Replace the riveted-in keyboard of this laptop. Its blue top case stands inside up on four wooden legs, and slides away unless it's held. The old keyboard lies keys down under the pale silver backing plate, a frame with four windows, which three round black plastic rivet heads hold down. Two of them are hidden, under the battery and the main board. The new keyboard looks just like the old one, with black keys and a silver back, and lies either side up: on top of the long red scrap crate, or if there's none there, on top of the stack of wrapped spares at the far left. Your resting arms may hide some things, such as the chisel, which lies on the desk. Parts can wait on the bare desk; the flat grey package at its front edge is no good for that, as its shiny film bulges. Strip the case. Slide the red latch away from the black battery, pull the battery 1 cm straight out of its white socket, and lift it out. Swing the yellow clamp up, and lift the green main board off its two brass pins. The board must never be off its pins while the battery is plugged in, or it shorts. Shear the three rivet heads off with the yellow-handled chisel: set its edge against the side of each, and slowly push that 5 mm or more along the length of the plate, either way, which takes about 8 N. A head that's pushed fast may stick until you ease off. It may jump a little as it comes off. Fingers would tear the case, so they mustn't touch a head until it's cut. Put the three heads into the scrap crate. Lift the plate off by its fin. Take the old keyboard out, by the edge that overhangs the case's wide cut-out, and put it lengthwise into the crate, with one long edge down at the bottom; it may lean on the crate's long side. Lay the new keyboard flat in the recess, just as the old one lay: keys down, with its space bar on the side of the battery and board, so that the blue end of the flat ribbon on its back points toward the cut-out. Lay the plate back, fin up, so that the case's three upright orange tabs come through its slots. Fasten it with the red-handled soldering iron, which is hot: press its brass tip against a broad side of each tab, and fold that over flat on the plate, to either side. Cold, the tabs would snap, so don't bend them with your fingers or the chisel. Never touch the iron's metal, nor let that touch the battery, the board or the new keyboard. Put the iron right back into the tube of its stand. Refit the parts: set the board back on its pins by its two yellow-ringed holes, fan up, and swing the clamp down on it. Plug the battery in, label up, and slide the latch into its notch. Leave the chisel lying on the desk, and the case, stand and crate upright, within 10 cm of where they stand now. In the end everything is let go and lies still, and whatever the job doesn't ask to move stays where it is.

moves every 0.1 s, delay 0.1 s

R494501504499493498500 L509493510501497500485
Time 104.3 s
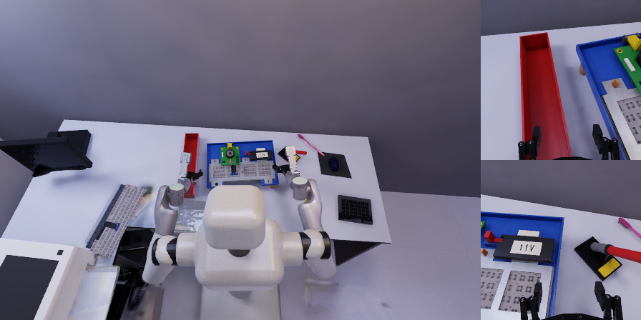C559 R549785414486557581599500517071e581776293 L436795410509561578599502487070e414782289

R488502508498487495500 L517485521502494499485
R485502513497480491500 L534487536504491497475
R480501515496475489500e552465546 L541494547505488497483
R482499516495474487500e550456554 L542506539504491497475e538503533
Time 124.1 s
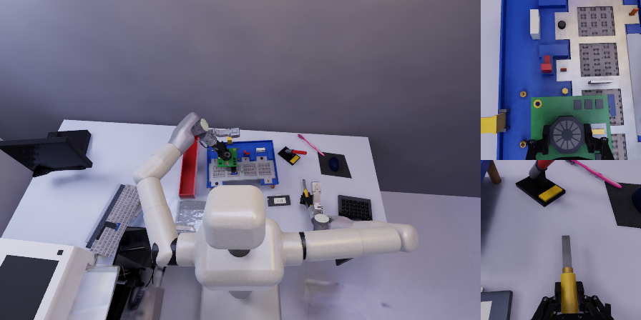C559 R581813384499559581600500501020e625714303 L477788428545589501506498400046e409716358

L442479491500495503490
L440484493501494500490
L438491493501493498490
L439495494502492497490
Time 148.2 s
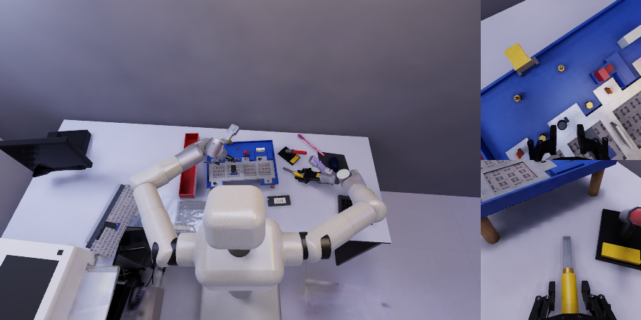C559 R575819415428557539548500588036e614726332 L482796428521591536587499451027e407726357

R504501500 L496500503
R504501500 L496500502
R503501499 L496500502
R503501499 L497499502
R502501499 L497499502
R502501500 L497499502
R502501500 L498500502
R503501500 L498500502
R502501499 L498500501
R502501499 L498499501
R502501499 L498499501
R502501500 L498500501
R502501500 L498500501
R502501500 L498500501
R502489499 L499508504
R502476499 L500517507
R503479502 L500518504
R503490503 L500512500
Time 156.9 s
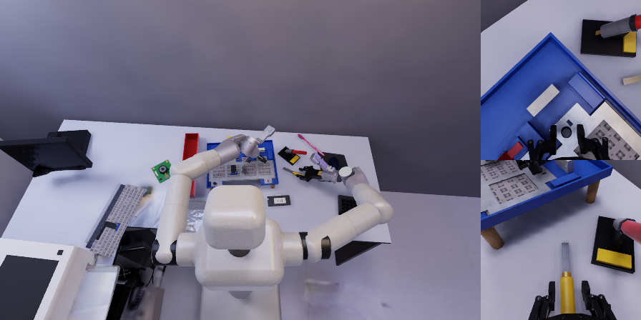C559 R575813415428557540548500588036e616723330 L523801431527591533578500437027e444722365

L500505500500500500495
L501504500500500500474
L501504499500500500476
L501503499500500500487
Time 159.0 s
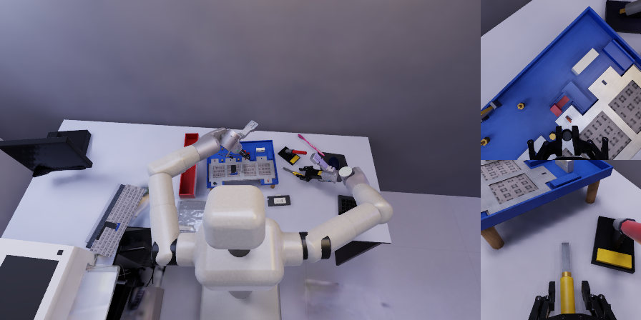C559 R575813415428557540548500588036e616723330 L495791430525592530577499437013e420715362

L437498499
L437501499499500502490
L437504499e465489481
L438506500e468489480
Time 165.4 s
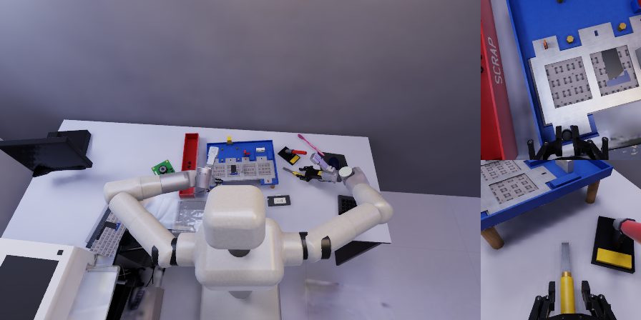C559 R574812414427557539548501588036e616722330 L463796395507591540599500483013e385718341

R467465501499492505500 L459492516497498501490
R458461502497490504500 L451487517496499501490
R448463502496488501508 L447487522497498500490
R444468503496488498508 L447492521497498500490
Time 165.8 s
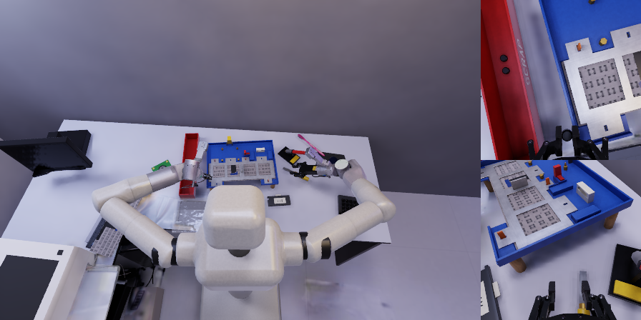C559 R560799414421556526536507593038e615718332 L446793401506593535599500483013e380716334

R438475502496487495509 L450509519497498501490
R437481502496487493505e484497524 L454523518497498501490e494513490
R436487501497487491506e479500529 L467530509496499501490e498516495
R434491500497487491500 L478528504497499500490
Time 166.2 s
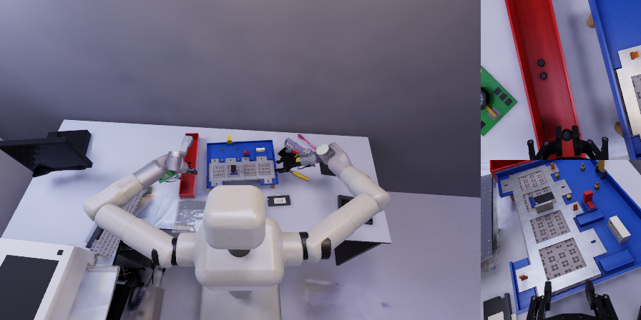C559 R537793414425565510522511597047e609715341 L428799408505595532599500484013e377717329

R434498499499487491507 L491527501
R434498501501486491505 L496530500
R436501500504486492500 L500526498
R435502500507486494500e461505528 L500520498
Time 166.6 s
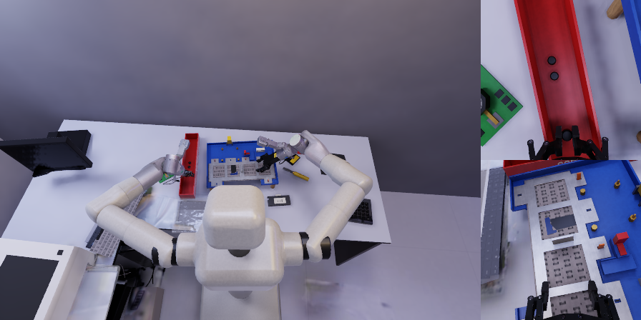C559 R513793414433574498506508599054e597715352 L426809408505595531599500484013e377721329

R448503499507489497500e470508519 L500511499500500500514
R459502498506492500500 L500506499499500500510
R480503499503496500500 L500503499499500500507
R491501499 L500503499
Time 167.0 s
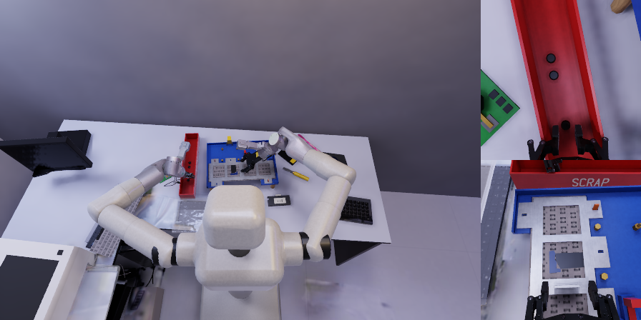C559 R497793414436577496494500600054e588716359 L426811409505595531599499485022e377722330

L500503499
L500503499
L500503499
L500503498
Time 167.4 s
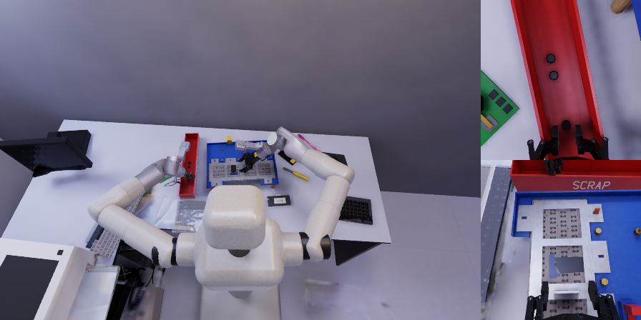C559 R497793414436576496494500600054e587717359 L426811409505595531599499485022e377721330

L500503498
L500503498
L500503498
L500503498
L500503498
L500503498
L500503498
R501507500 L500496498
R501515500 L500489498
R501518499 L500476500
R500516499 L500467503
R500510499500500500460 L505469507507504503500
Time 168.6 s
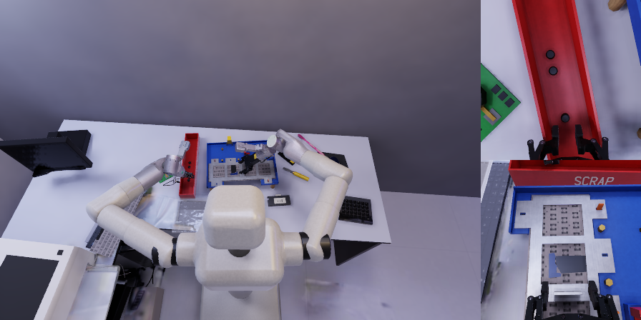C559 R497799414435576496494500600054e586719359 L426805407505596529599500485022e377720329

R501505500500500500460 L510475508513507506500
R501502500500500499460 L522476504517513508500
R501501500500500499463 L528473502519517509500
R501499500500500499463 L536474498519519509500
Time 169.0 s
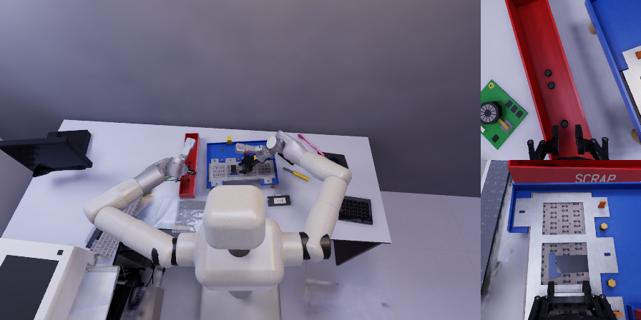C559 R496799414435576496494500600038e586719359 L433795410501587550594516470022e376719328

R501497500500500500463 L539477495518520510500
R501494500 L545482490516522510506
R501491501 L550485486514523510506e507511510
R501488501 L552491483513523510507e510514513
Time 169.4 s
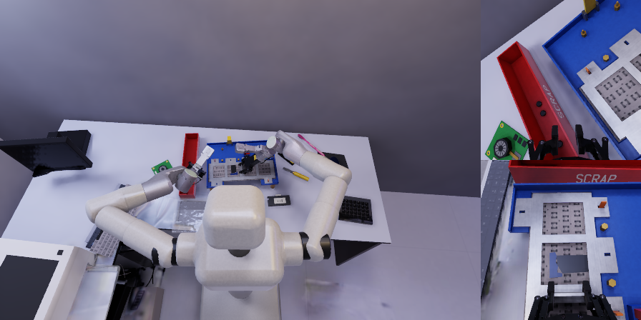C559 R497798414436577496493500600038e586719359 L449786408506573569577540451026e377720330

R500487501 L554495481513523510500
R500484501 L555501478513523511500
R500481501 L555504477513524511500
R500486502 L553510477513523511500
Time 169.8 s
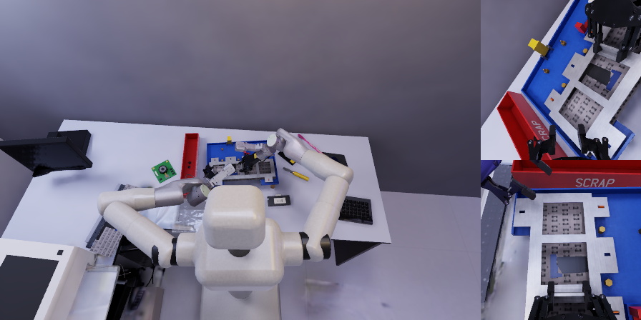C559 R497794413436577495493500600038e587717359 L470785401519559579551562441029e384725338

R500493502 L549514478514521512500
R501497501 L544519480516520512500
R501497501 L539522483518519511500
R501497502 L529526487520517511500
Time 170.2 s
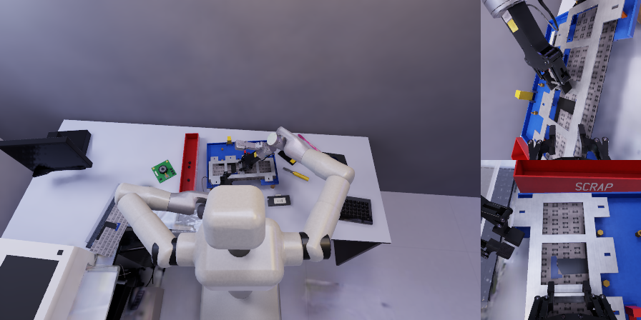C559 R497793414436576496493500600038e587716359 L488789395534542584523583449029e394731347

R500497502 L523527491521515510500
R500497502 L514529496522513509500e518528502
R500497501 L509529499524512508500e513532495
R500497501 L499528501518508506500
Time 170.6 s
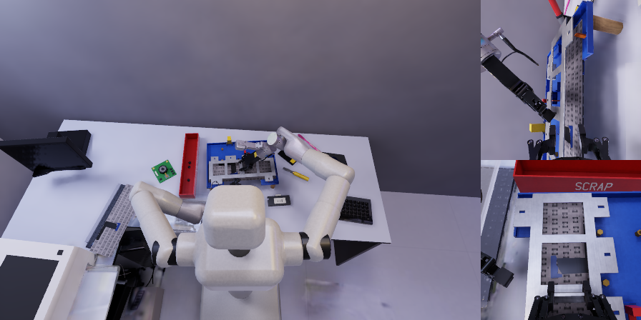C559 R497793414436576496493500600038e587716359 L495798393547518586505597478029e402739350

R500497501 L498521502514506504500
R500497502 L499509503508503502500e500512494
R500497502 L499505501e497508494
R500497502 L498500502
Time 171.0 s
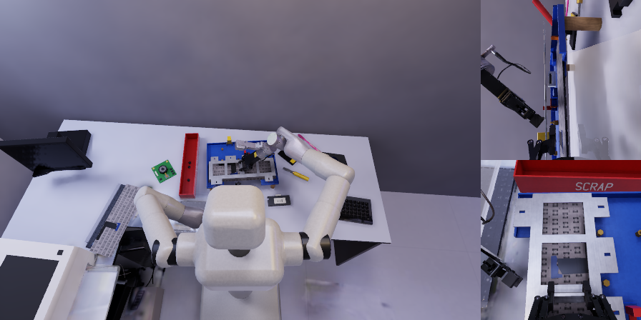C559 R497793413436576496493500600038e587716359 L495804393552509585500599489029e404745348

R500497502 L499499503
R500497502 L499499502
R500498501 L499499502
L499499502
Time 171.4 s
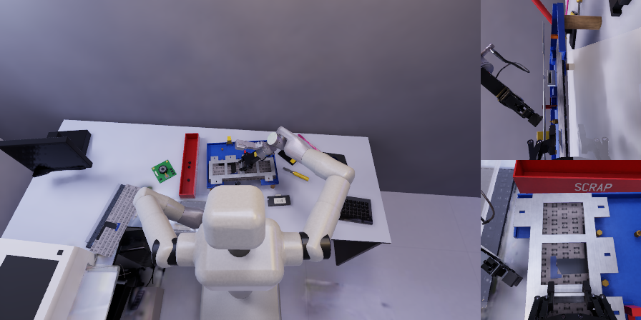C559 R497792414436576496493500600038e588716359 L495804393552509585500599489029e404745348

L499499502
L499499502
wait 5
R511491496500502499490
R522482492500503498490
R540477489501504500490
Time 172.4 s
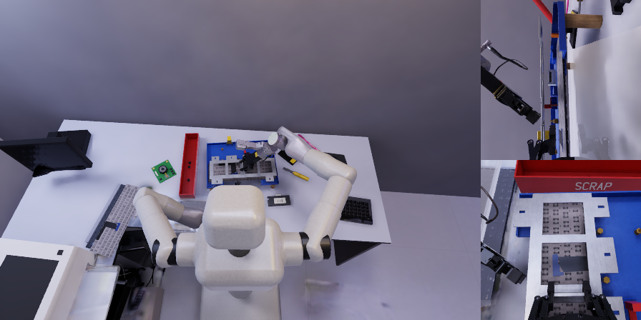C559 R500789412437577497496501600038e593714355 L495803394552509585500599489029e403746347

R552477487501505502490 Le492508490
R561485487500506504490 Le491510488
R563491487499506505490 L498502500
R565498487499506505490e535507457
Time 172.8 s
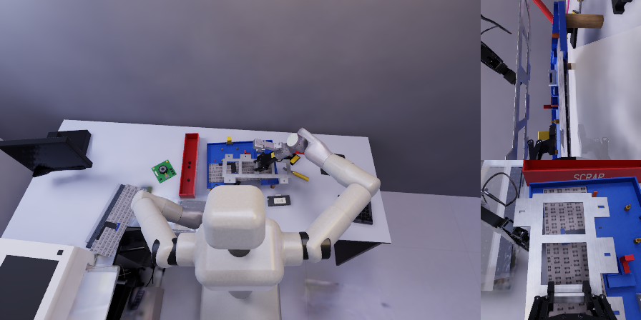C559 R521782407432574501502500600038e607711343 L495803394552509585500599489029e401747345

R565502488499505505490e530509458
R564507487499505506490
R564511488498506505490 Le497505495
R564514489498506504490 Le496505494
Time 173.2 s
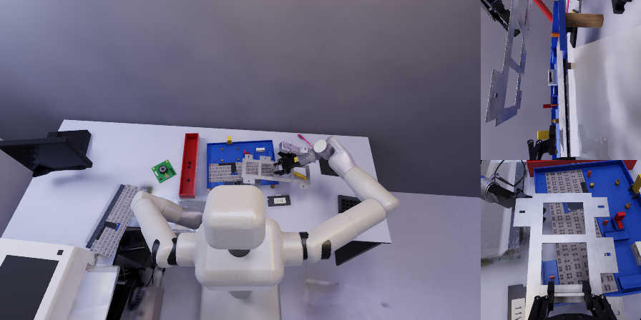C559 R546782402427568505508501600038e617712328 L496803394552509585500599490029e401748345

R563516489498505503490 L498501499
R563519488499505502490 L506502511
R562521488499505501490 L514502522
R561525487498504499490 L516500525501500499492
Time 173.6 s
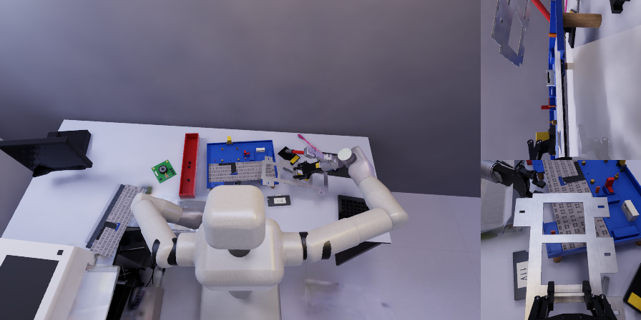C559 R570788399424565509513502599038e621714321 L497805398551510585500599489029e402749345

R560527487498504498490 L514499521501500499493
R557531487499504494490 L507499512504500500472
R556536486499504491490 L504495505509500500476
R542532488499502490490 L501496501503500500487
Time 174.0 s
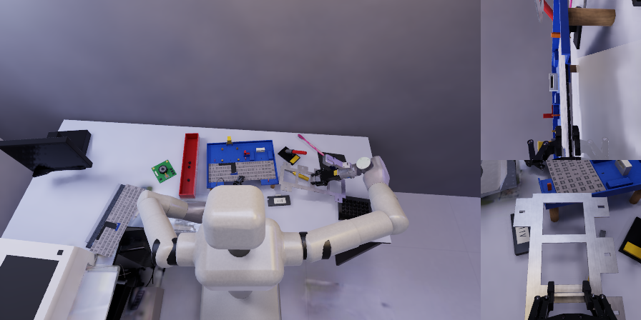C559 R592798395429570513518501598038e621715319 L500803404551503586501600496004e406749347

R531528490499502489490 L501496500494500500500
R513515494499500494490 L501493501494500500500
R504505496 L500494500497500500500
R501502498 L500492500
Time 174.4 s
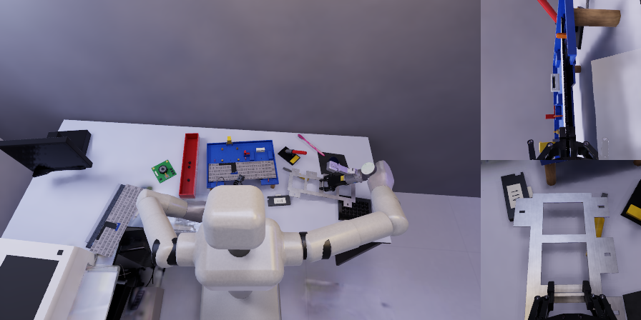C559 R600805393437576513520499598038e622716318 L501802404551509585500599490004e405748348

R500502498 L500490500
R500502498 L500476500
R499502498 L500464500
R499502498 L501471501
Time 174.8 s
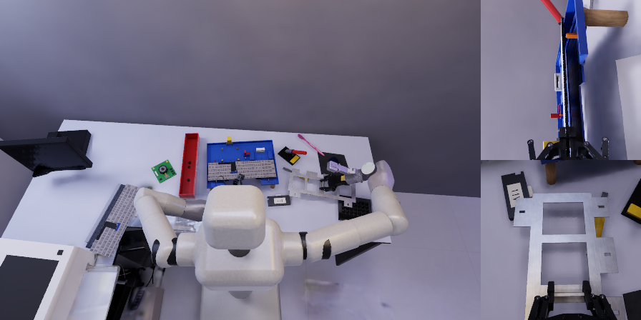C559 R600805393437576513520500598038e622716318 L500795403551510585500599489004e403745348

R500502498 L501486501
R500502498 L500498500
R500502498
R499502498
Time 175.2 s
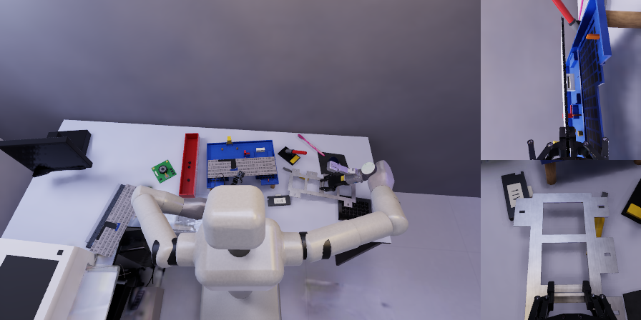C559 R600805393437576513520500598038e622716318 L501791404551509585500599489004e402742349

R499502498
R500502499
R500502499
R499502498
R499501498
R499501498
R501502498
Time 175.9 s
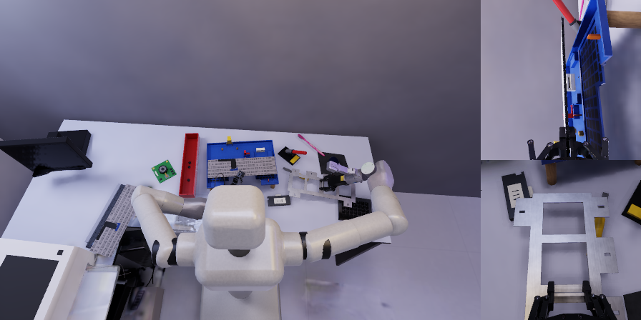C559 R600805393436576513519500598038e621716319 L501791404551509585500599490004e401742348

R501502498
R501501499 L491492503496496496497
L482484505492491493497
R500501498 L472475509487486489497
R500502498 L467472510484484486497
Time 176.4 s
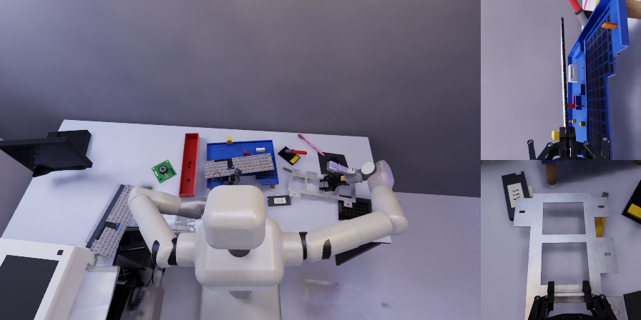C559 R600805393436576513519500598038e622716319 L494787405542515590511597479004e396741345

R500502498 L462470511484484484497
R501501499 L461472511484485483497
L460475512484485483497
R501502499 L460475512485486483497
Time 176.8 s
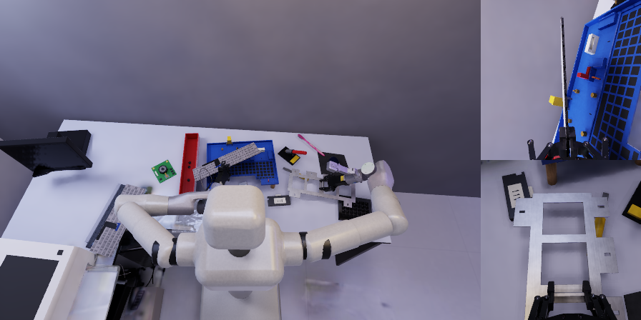C559 R600805393436576513519500598038e622716318 L478778410526531592538584461004e386737336

R500502499 L459478512485486482497
R500501499 L458480513485486482497
R500501498 L458483513485487481497
R500501498 L457484514486487481497
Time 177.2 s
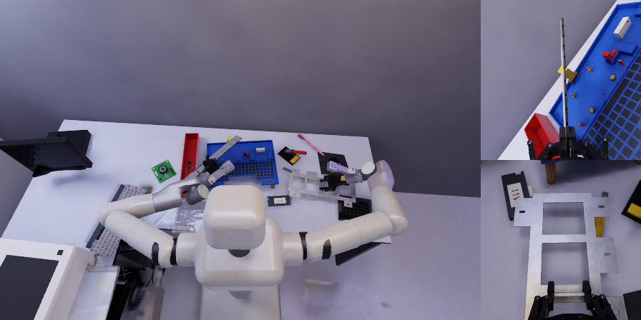C559 R600805393437576513520500598038e622716318 L462772413520547586565559453004e378732327

R499502498 L456487515486487481497
R500502498 L456489516486487481497
R500501499 L455491516486486481497
L455494517487486481497e492494481
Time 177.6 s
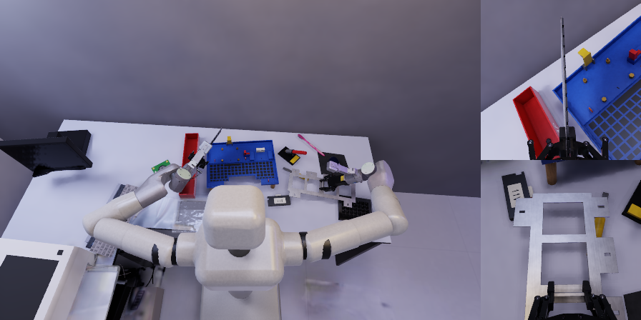C559 R600805393436576513520500598038e622716318 L446770417520561577586527456004e372726318

R500501499 L456498517487487481497e494497484
R500502498 L457503515486487480497
R500502498 L458507514486486480497
R500501499 L458509515486486481497
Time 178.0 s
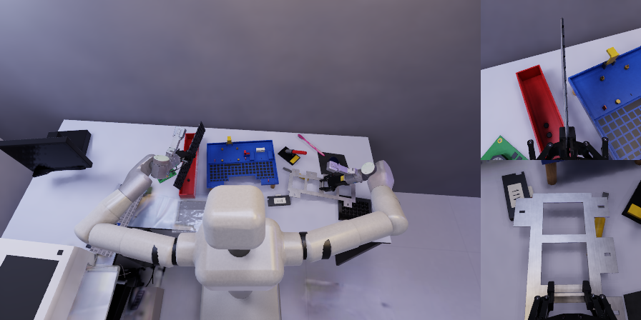C559 R600805393436576513519500598038e622716318 L430770423526569568595493471004e370724313

L461515516486486481497
L463518517487485481497
L471521516488486482497
L475523515488487484497
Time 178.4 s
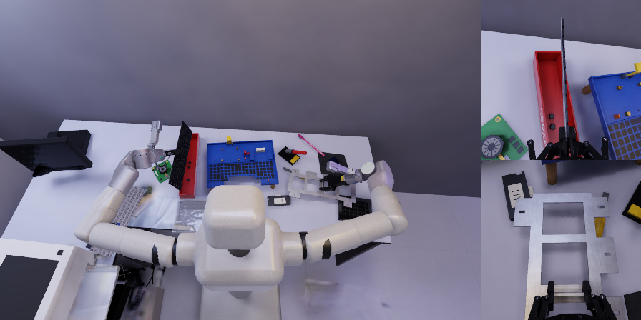C559 R600805393436576513519500598038e622716318 L416777428532573560593464494004e371725314

L489531509493492488497
L500538504498497491497
L507537498499500493497
L507530498499500495497
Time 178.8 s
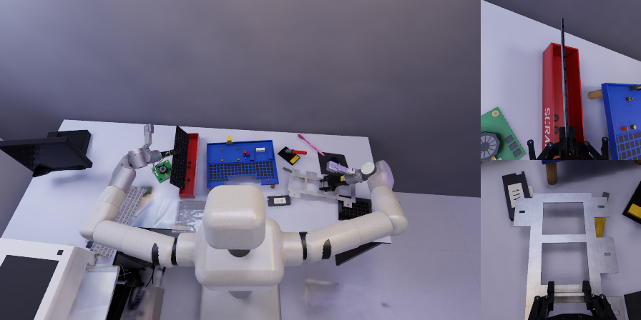C559 R600805393436576513519500598038e622716318 L414790430539572558587451502004e372729317

L507523500500500496497
L507522500500500496497
L506520500500500496497
L506517500500500497497e504512501
